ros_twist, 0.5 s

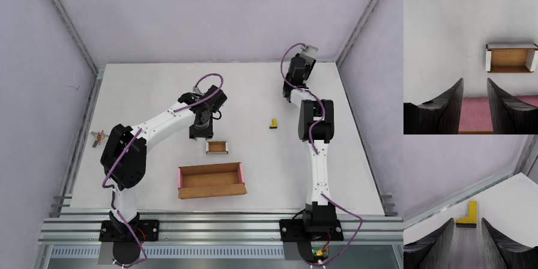R 708 -408 40, 83 -54 -12, -54 -84 1, 34. L 314 58 94, 36 3 -93, 0 -100 -3, 29. Camera -167 21 946, 50 4 -87, 0 -100 -4

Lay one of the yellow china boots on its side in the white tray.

right_twist: {linear: {x: -0.002, y: -0.003, z: -0.004}, angular: {x: 0.00, y: 0.01, z: 0.00}}
right_gripper: {position: 0.038}
left_twist: {linear: {x: 0.000, y: 0.000, z: 0.000}, angular: {x: 0.00, y: 0.00, z: 0.00}}
left_gripper: {position: 0.030}
